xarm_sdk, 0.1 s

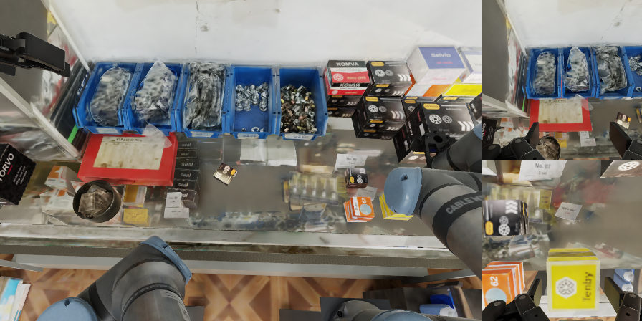R 312 -429 72, 0 0 -100, 0 -100 0, 79. L 376 321 432, 48 -3 -87, -4 -100 1, 88. Camera 58 -10 734, 48 2 -88, 3 -100 -1
right.set_servo_cartesian([312.3, -429.0, 72.0, 179.8, 0.3, -0.1])
right.set_gripper_position(770)
left.set_servo_cartesian([376.2, 321.3, 432.3, 179.3, -29.0, -1.8])
left.set_gripper_position(850)

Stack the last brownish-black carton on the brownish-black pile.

right.set_servo_cartesian([312.6, -428.9, 77.6, 180.0, -0.1, 0.0])
right.set_gripper_position(766)
